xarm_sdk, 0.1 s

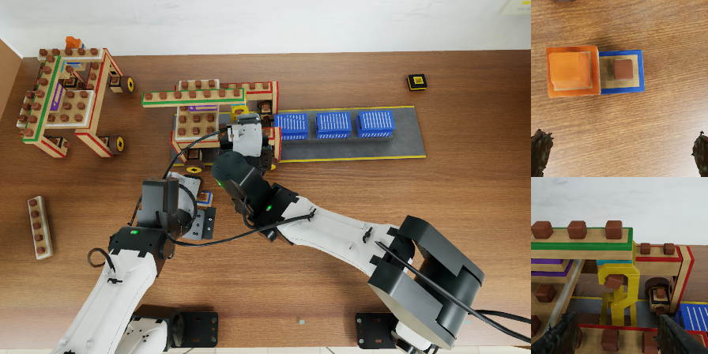R 396 92 190, 96 12 -27, 11 -99 -6, 48. L 251 209 67, 45 -14 -88, -20 -98 5, 85. Camera 60 36 785, 36 1 -93, 0 -100 -1
right.set_servo_cartesian([396.0, 91.9, 189.9, -167.3, -74.1, -5.9])
right.set_gripper_position(433)
left.set_servo_cartesian([250.5, 209.2, 66.5, 176.9, -28.1, -10.0])
left.set_gripper_position(771)

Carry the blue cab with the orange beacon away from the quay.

right.set_gripper_position(438)
left.set_servo_cartesian([268.6, 217.2, 51.9, 180.4, -28.4, -7.0])
left.set_gripper_position(777)
